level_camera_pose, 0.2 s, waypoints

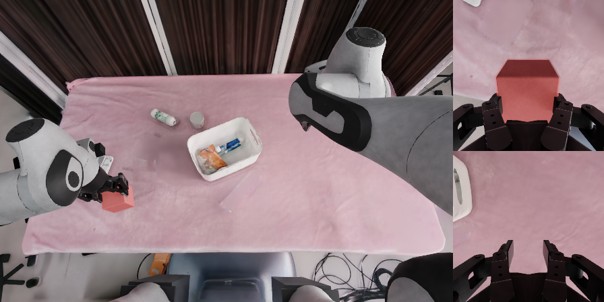R 247 664 376, 0 100 0, 92 0 39, 40. L -362 706 163, 8 98 -16, 96 -3 29, 57. Camera 866, -3 92 40, 100 3 0
R562666344500600500592500539040 L409677291508598484596497529057

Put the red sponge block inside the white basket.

L419667293507599485594498533017
